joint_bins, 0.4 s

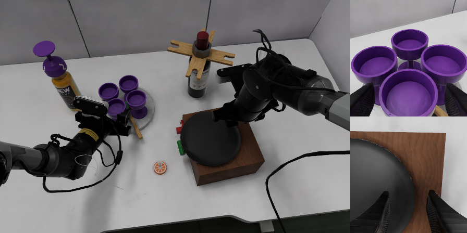R joints 25 98 -66 -7 56 21, 322 -182 137, 19 2 -98, 14 -99 1, 35. L joints -26 113 -39 -2 -47 3, 419 123 84, 83 -36 -43, -40 -92 -1, 70. Camera 17 1 694, 51 -5 -86, -10 -99 0

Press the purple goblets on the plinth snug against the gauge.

156 144 108 108 119 160 94 128 122 135 128 126 128 185
